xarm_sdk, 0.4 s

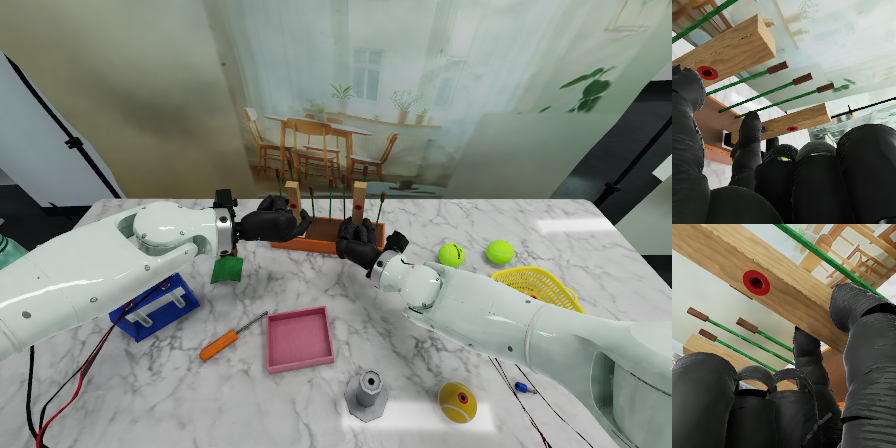R 633 -60 121, 97 -16 -18, -16 -99 2, 23, tips 5 -124 198, 2 -158 188, -10 -130 105, 7 -131 92, 23 -123 99. L 607 92 187, 93 -12 -34, -11 -99 3, 44, tips -34 117 208, -38 177 193, -21 130 100, -12 126 85, 11 123 92. Camera 170 -11 611, 68 0 -74, 0 -100 0
right.set_servo_cartesian([632.5, -59.7, 121.5, 174.7, -79.5, -3.9])
right.set_gripper_position(210)
right.move_thumb(5.2, -123.6, 198.5)
right.move_index(2.4, -158.5, 188.4)
right.move_middle(-9.5, -130.2, 105.4)
right.move_ring(6.8, -130.9, 92.2)
right.move_little(23.3, -123.1, 99.0)
left.set_servo_cartesian([607.1, 91.8, 187.4, 174.9, -70.0, -1.7])
left.set_gripper_position(399)
left.move_thumb(-33.5, 116.6, 207.9)
left.move_index(-37.6, 176.8, 192.6)
left.move_middle(-20.7, 129.6, 100.0)
left.move_ring(-11.7, 125.7, 85.5)
left.move_little(10.8, 122.7, 91.9)

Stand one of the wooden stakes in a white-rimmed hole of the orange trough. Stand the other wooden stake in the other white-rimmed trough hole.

right.set_servo_cartesian([632.1, -59.5, 110.4, 173.4, -79.6, -2.6])
right.set_gripper_position(5)
right.move_thumb(5.1, -124.2, 198.3)
right.move_index(2.4, -158.6, 188.4)
left.set_servo_cartesian([607.1, 91.7, 187.2, 174.9, -70.0, -1.7])
left.set_gripper_position(422)
left.move_thumb(-33.1, 116.9, 207.8)
left.move_index(-37.3, 176.5, 192.6)
